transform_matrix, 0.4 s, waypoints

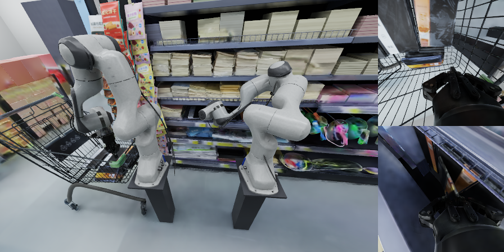R 551 -169 70, 78 -52 -36, 7 64 -76, 23. L 57 594 -1, -33 -22 -92, -14 -95 28, 1. Camera -526 -7 689, 80 11 -58, 10 -99 -6
right matrix: -0.627 0.074 0.776 0.551 -0.563 0.644 -0.517 -0.169 -0.538 -0.761 -0.362 0.070; gripper: 0.023
left matrix: 0.933 -0.137 -0.333 0.057 -0.219 -0.949 -0.225 0.594 -0.286 0.283 -0.916 -0.001; gripper: 0.001

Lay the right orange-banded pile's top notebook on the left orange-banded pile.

right matrix: -0.626 0.063 0.777 0.545 -0.525 0.703 -0.480 -0.154 -0.577 -0.708 -0.407 0.060; gripper: 0.024
left matrix: 0.933 -0.137 -0.333 0.057 -0.220 -0.949 -0.225 0.594 -0.286 0.283 -0.916 -0.001
